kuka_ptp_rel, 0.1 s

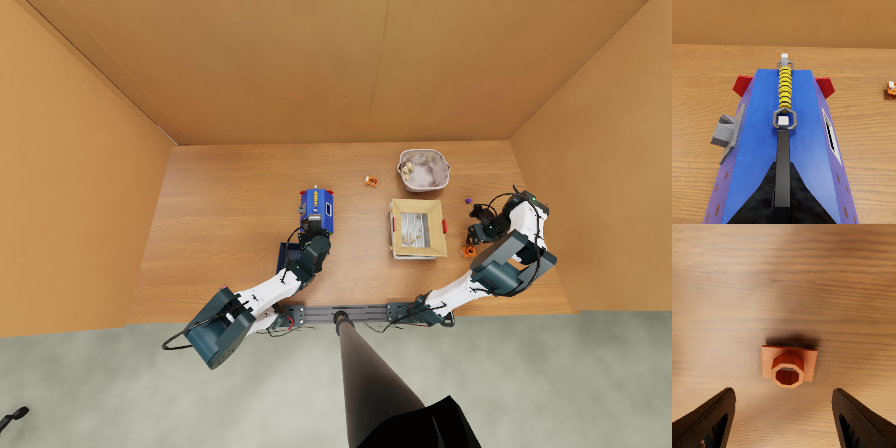R joints -43 113 86 -69 4 -48, 243 -491 78, -11 2 -99, 7 -100 -3, 61. L joints -44 76 22 25 -40 -18, 313 101 131, 93 0 -36, 0 -100 0, 6. Camera 19 35 896, 35 -1 -94, -2 -100 0

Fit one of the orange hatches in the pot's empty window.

R: PTP_REL {A1 -0.02, A2 0.14, A3 -0.17, A4 0.17, A5 0.13, A6 0.09}
R: GRIP(61.6)
L: PTP_REL {A1 -0.04, A2 0.20, A3 -0.29, A4 0.65, A5 0.01, A6 0.12}
L: GRIP(0.0)
